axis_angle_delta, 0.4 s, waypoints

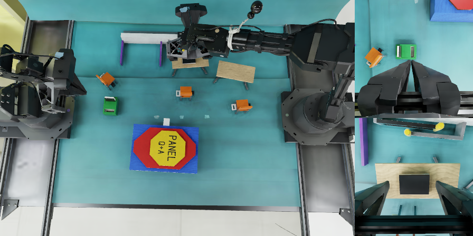R 194 -32 100, 23 4 -97, 9 -100 -2, 67. L 13 267 226, -1 -49 -87, -100 1 1, 0. Camera -205 1 869, 22 0 -97, 2 -100 0

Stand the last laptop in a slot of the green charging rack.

right position: 0.0 -0.1 -1.3; rotation: -0.81 0.47 0.36 1.2; gripper: 6.7
left position: 0.0 0.0 0.0
